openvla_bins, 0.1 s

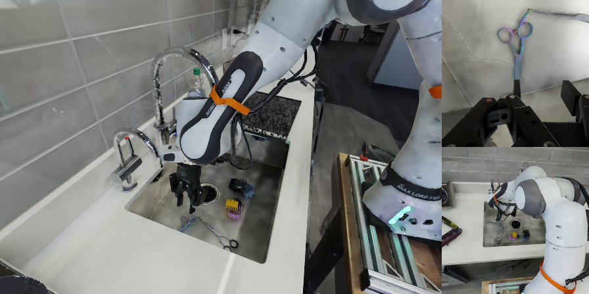R -111 190 684, -13 92 36, 81 31 -49, 50. Camera 688, 5 -80 -60

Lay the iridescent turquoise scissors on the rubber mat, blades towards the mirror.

128 128 128 128 128 128 144
